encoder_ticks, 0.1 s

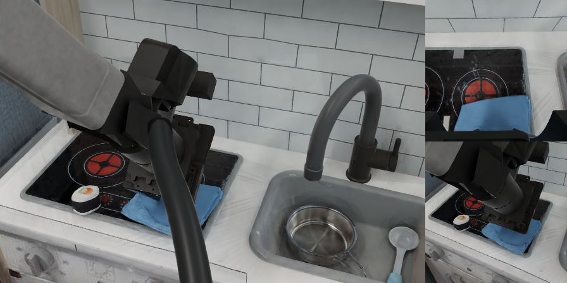R joints -11 94 42 1 -6 -9, 350 -56 88, 63 -1 -78, -1 -100 1, 45. Camera -118 -270 570, 76 26 -60, 32 -95 0
1921,3121,2526,2056,1975,1950,45

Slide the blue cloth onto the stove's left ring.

1953,3176,2575,2033,1991,1978,46
